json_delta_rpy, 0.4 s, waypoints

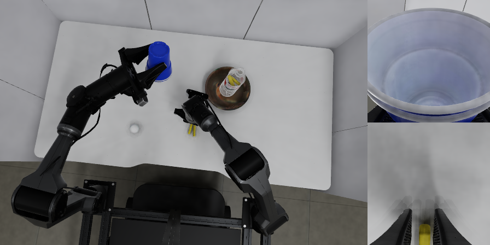R 328 -20 18, -1 -2 -100, -18 -98 2, 15. L 400 93 433, 55 -81 23, 84 51 -21, 55. Camera 155 -1 1017, 16 2 -99, 11 -99 0

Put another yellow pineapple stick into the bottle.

{"right": {"position": {"x": -19.5, "y": 0.9, "z": -7.3}, "rotation": {"roll": 0.1, "pitch": -0.2, "yaw": -0.7}, "grip": 0.14}, "left": {"position": {"x": 0.0, "y": -0.2, "z": -0.2}, "rotation": {"roll": 0.1, "pitch": 0.0, "yaw": 0.0}, "grip": 0.54}}
